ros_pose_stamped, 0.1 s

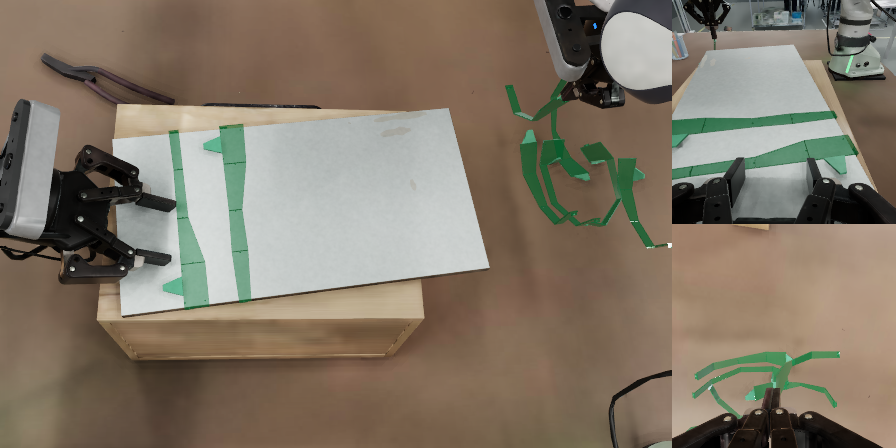R 480 -377 208, 6 -1 -100, 99 16 6, 2. L 271 112 229, -1 -86 -50, -100 1 0, 57. Camera 0 1 917, 38 -10 -92, -2 -100 10
right_pose: {position: {x: 0.4796, y: -0.3769, z: 0.2084}, orientation: {x: 0.648, y: 0.761, z: 0.015, w: 0.027}}
right_gripper: {position: 0.0023}
left_pose: {position: {x: 0.2707, y: 0.1120, z: 0.2292}, orientation: {x: 0.609, y: -0.617, z: 0.351, w: 0.354}}
left_gripper: {position: 0.0568}

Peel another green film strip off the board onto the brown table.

right_pose: {position: {x: 0.5018, y: -0.4017, z: 0.1383}, orientation: {x: 0.651, y: 0.759, z: 0.003, w: 0.003}}
right_gripper: {position: 0.0002}
left_pose: {position: {x: 0.2658, y: 0.1177, z: 0.2175}, orientation: {x: 0.612, y: -0.625, z: 0.338, w: 0.347}}
left_gripper: {position: 0.0563}
